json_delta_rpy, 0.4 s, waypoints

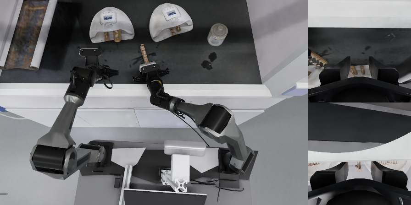R 409 97 29, 89 29 -36, -31 95 0, 40. L 334 284 96, 53 3 -85, -5 100 0, 39. Camera -44 40 852, 31 2 -95, 5 -100 0

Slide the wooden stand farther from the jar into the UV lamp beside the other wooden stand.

{"right": {"position": {"x": 13.4, "y": 1.4, "z": -13.1}, "rotation": {"roll": -0.1, "pitch": -0.1, "yaw": -0.2}}, "left": {"position": {"x": 0.3, "y": 0.0, "z": 0.1}, "grip": 0.46}}
